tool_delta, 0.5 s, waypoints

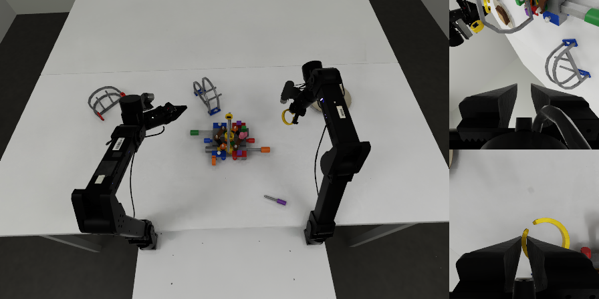R 242 788 606, -21 94 26, -39 16 -91, 7. L -161 709 559, 75 30 59, -56 77 32, 20. Camera 908, -2 87 49, 100 2 0

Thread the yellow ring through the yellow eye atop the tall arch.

R423513473499469501493 L531461550540521492501
